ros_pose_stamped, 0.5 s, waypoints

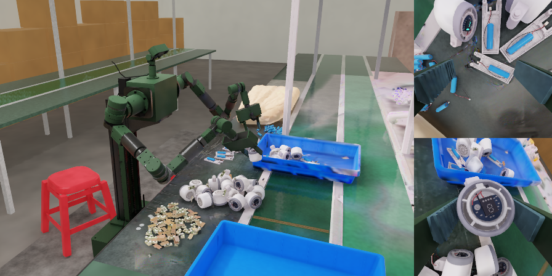R 604 -143 147, 49 56 -67, 87 -28 41, 64. L 475 402 77, 29 0 -96, -64 -74 -20, 86. Camera 943 -1738 814, -32 88 -34, 94 34 0
right_pose: {position: {x: 0.6042, y: -0.1429, z: 0.1471}, orientation: {x: -0.691, y: -0.598, z: -0.403, w: 0.053}}
right_gripper: {position: 0.0636}
left_pose: {position: {x: 0.4747, y: 0.4023, z: 0.0773}, orientation: {x: -0.924, y: 0.354, z: -0.137, w: 0.053}}
left_gripper: {position: 0.0859}

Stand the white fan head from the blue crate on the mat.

right_pose: {position: {x: 0.4481, y: -0.1351, z: 0.0568}, orientation: {x: -0.695, y: -0.625, z: -0.325, w: 0.139}}
right_gripper: {position: 0.0225}
left_pose: {position: {x: 0.4752, y: 0.4018, z: 0.0775}, orientation: {x: -0.924, y: 0.354, z: -0.139, w: 0.053}}
